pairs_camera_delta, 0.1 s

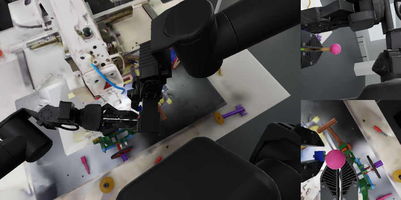R -33 23 554, -12 38 92, -99 -6 -11, 27. L -37 62 503, 99 7 12, -3 97 -24, 6. Camera 757, 0 -39 -92

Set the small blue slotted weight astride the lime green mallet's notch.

R: position x=+0 y=+0 z=+0 rotation rx=+0.2 ry=-0.1 rz=+0.0 grip=+3 | L: grip=-6
